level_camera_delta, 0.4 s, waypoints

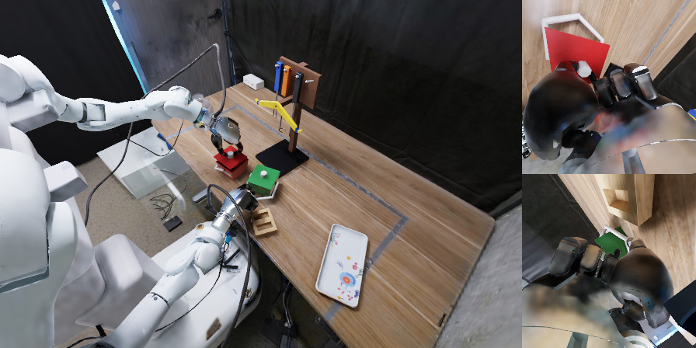R -42 709 478, 57 68 46, -29 69 -66, 23, tips -22 -145 243, -21 -178 243, -5 -142 145, 21 -138 143, 37 -147 131. L -135 641 651, -11 99 8, 92 7 38, 22, tips -42 151 229, -42 184 228, -20 154 132, 0 155 130, 15 166 116. Camera 750, -1 76 65, 100 1 0

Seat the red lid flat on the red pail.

R500500500500500500499 L500510501500500501478t500500500i500500500m500500500r500500500
